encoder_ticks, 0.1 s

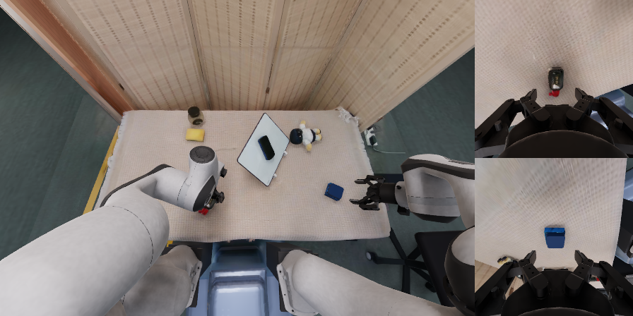R joints -30 3 -19 -147 38 130 -9, 314 -486 112, 22 45 -86, -90 43 0, 85. L joints -2 -14 -22 -166 -7 140 -38, 272 145 103, -19 10 -98, -41 -91 -1, 85. Camera 149 7 854, 38 2 -93, 4 -100 -1
1701,2083,1836,377,2483,3525,1949,85,2029,1890,1800,165,1970,3643,1621,85

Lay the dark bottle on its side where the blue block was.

1701,2083,1836,377,2483,3525,1949,85,2016,1873,1809,159,1957,3632,1632,85
